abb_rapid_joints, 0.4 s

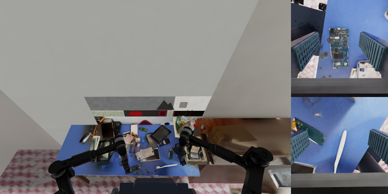R joints -6 52 -97 83 90 126, 356 -224 92, 1 -6 -100, -92 -40 2, 84. L joints 7 50 -108 96 -87 8, 294 194 78, 0 0 -100, 97 24 0, 61. Camera -53 25 1278, 69 2 -72, 1 -100 -2
T_ROB_R: MoveAbsJ [-6.1,52.2,-96.9,82.6,89.7,125.9], vmax, fine, tool0;
T_ROB_R: g_MoveTo 84.4;
T_ROB_L: MoveAbsJ [6.9,49.7,-107.6,96.4,-87.4,8.5], vmax, fine, tool0;
T_ROB_L: g_MoveTo 61.4;

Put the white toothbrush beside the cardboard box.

T_ROB_R: MoveAbsJ [-10.4,59.7,-94.7,80.0,86.6,140.8], vmax, fine, tool0;
T_ROB_L: g_MoveTo 63.4;
